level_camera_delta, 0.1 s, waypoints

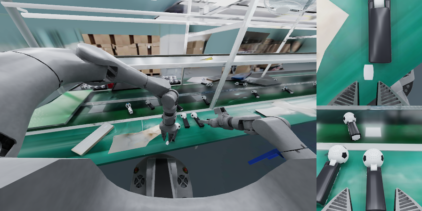R 381 514 549, -17 64 75, 98 0 22, 70. L 61 546 390, 0 100 0, 89 0 -46, 29. Base. Camera 600, 0 55 84, 100 0 0

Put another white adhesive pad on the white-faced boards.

R500500500499499500499 L500507498500500500503 B499500500
